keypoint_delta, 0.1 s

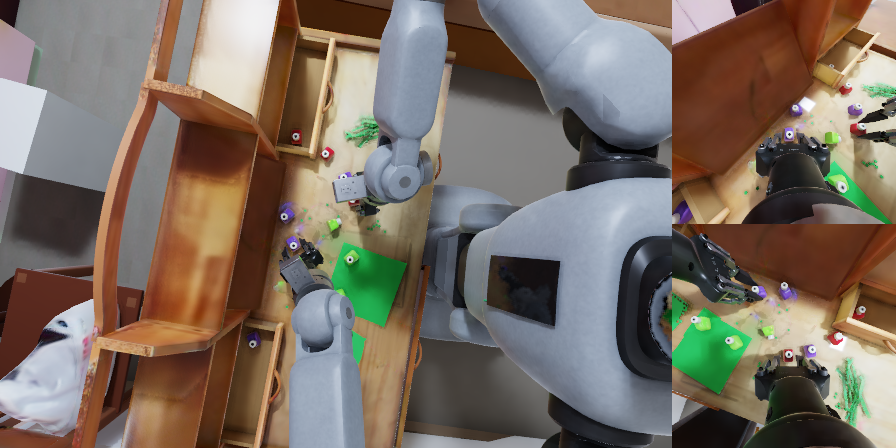R 45 974 98, -17 98 -3, -19 0 98, 36. L -97 974 -4, -26 87 42, 85 0 53, 36. Camera 992, 0 100 4, 100 0 0

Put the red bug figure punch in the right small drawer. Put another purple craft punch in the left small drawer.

R500501501494500524503500477 L500501500480500488522500514
